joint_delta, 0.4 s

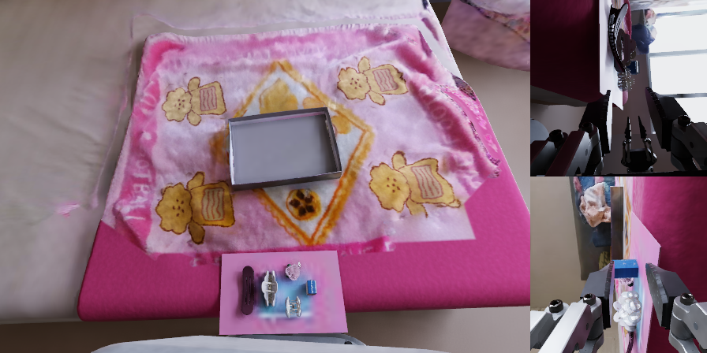R joints -112 78 1 67 105 20 -76, 69 -111 32, 98 18 -8, -7 -2 -100, 29. L joints 106 -51 -10 -64 -80 11 81, 61 209 32, 59 -80 -7, 4 -6 100, 27. Camera 102 25 803, 44 8 -89, 6 -100 -6

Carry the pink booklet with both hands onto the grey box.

R515498493482506492494499 L485492509522504498507501
